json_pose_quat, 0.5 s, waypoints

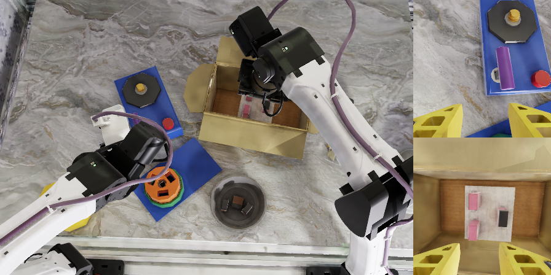R 378 -84 207, 29 3 -96, -16 -98 -8, 32. L 276 198 145, 64 19 -75, 37 -93 7, 36. Camera -3 -5 935, 35 3 -94, 4 -100 -2
{"right": {"position": [0.378, -0.084, 0.207], "rotation": [0.029, -0.986, 0.084, -0.143], "gripper": 0.032}, "left": {"position": [0.276, 0.198, 0.145], "rotation": [0.032, -0.915, -0.188, -0.355], "gripper": 0.036}}

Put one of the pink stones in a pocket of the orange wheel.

{"right": {"position": [0.376, -0.088, 0.168], "rotation": [-0.007, -0.991, 0.087, -0.103], "gripper": 0.031}, "left": {"position": [0.276, 0.197, 0.145], "gripper": 0.038}}
